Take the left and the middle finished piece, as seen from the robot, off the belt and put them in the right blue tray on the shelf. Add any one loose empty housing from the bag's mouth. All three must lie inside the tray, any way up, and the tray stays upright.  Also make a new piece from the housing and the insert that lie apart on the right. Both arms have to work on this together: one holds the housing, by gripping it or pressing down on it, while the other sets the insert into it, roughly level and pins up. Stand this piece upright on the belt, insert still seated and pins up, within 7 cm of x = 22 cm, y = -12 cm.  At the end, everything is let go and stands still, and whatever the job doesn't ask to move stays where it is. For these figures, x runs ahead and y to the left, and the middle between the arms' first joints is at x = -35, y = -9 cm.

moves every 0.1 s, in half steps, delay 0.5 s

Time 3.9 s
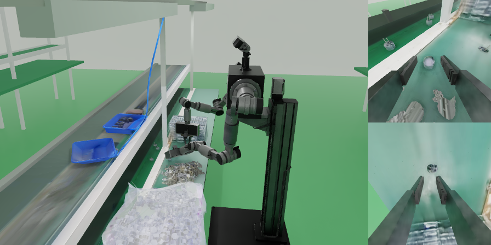C520 R502739761500600500406500533020e559680796 L474740731460556572588500548040e546684618

R500500500500500500493 L500500500500500500484
L500500500500500500493
L500500500500500500493
L500500500500500500493
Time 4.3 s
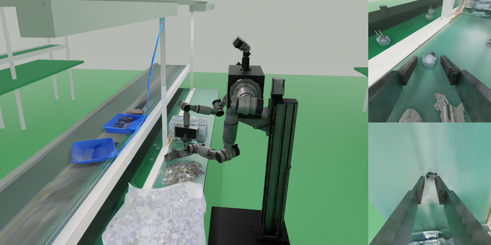C520 R501743759500600500406500534008e559680795 L473743732460556573587500548030e545683620

hold
hold
hold
hold
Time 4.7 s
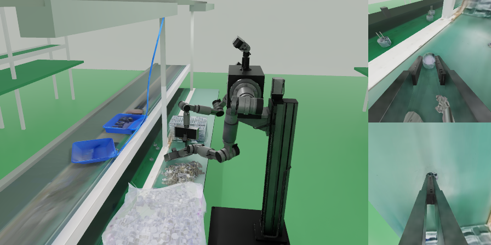C520 R501743759500600500406500534001e558680794 L473743733460556573587500548022e545682620

R498482500500502500500
R498466500500506500500
R476462485498522500500
R454460469500538500500
R435476457500546502500
R425494449500548502500
R423498447500548500500
R423498447498550500500
R429496448498544500500
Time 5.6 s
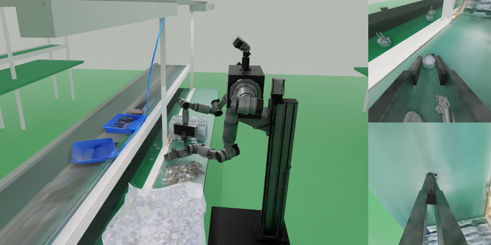C520 R497736756501600500413501549001e553678789 L473743733460556573587500548022e545682620

R438496448500536500500
R465498452500520502500
R491498457
R500504473
